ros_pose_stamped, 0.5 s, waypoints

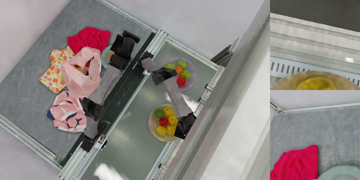R -156 244 203, -61 59 -52, 78 33 -53, 51. L 420 52 101, 37 4 -93, 21 -98 4, 74. Camera 170 -58 1053, -10 16 -98, 84 55 0
right_pose: {position: {x: -0.1560, y: 0.2441, z: 0.2028}, orientation: {x: -0.577, y: -0.655, z: -0.022, w: 0.488}}
right_gripper: {position: 0.0511}
left_pose: {position: {x: 0.4204, y: 0.0515, z: 0.1013}, orientation: {x: -0.975, y: -0.108, z: -0.192, w: 0.000}}
left_gripper: {position: 0.0740}

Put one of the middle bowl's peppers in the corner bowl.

right_pose: {position: {x: -0.1569, y: 0.2447, z: 0.2013}, orientation: {x: -0.579, y: -0.653, z: -0.022, w: 0.487}}
right_gripper: {position: 0.0446}
left_pose: {position: {x: 0.4354, y: 0.0519, z: 0.0453}, orientation: {x: -0.979, y: -0.096, z: -0.178, w: 0.006}}
